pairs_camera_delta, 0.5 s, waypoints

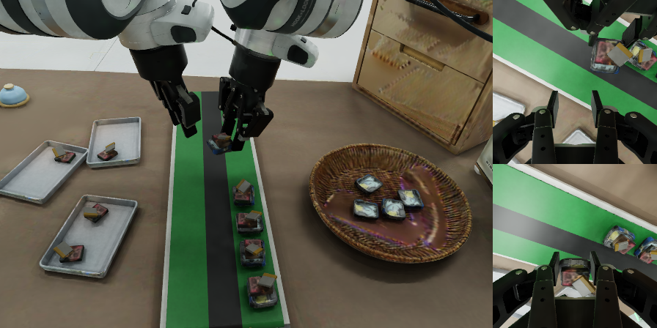R -25 -45 677, -28 81 52, 50 58 -64, 38. L -107 -68 647, 13 66 74, 58 56 -60, 40. Camera 516, 3 -75 -66

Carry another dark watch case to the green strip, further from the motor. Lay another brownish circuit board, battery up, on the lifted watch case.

R: position x=+29 y=+16 z=+4 rotation rx=-0.5 ry=+10.3 rz=+9.5 grip=-38 | L: position x=-71 y=-12 z=+35 rotation rx=-6.5 ry=-10.5 rz=+0.7 grip=+1
